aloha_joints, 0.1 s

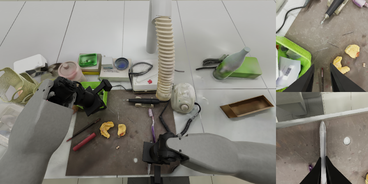R joints -30 -25 83 108 47 3 78, 239 105 36, -17 18 -97, 16 98 15, 8. L joints -7 40 -4 -107 -27 49 82, 445 315 108, 8 -32 -94, -82 -56 12, 30. Camera 274 157 633, 41 0 -91, -1 -100 0
[-0.123, 0.706, -0.062, -1.861, -0.479, 0.854, 1.423, 0.33, -0.522, -0.439, 1.452, 1.879, 0.821, 0.053, 1.368, 0.09]

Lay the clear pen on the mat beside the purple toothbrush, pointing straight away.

[-0.279, 0.738, 0.041, -1.907, -0.481, 0.796, 1.368, 0.29, -0.606, -0.367, 1.431, 1.777, 0.769, 0.140, 1.445, 0.00]
